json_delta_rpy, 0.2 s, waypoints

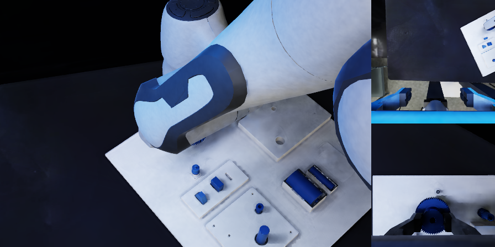R 577 -88 56, 1 0 -100, 45 -89 0, 32. L 321 258 307, -4 0 -100, 0 -100 0, 78. Camera 128 27 750, 54 -13 -83, -23 -97 0

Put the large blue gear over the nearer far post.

{"right": {"position": {"x": -0.2, "y": 0.2, "z": -3.6}, "rotation": {"roll": 0.0, "pitch": 0.2, "yaw": 0.0}, "grip": 0.00}}
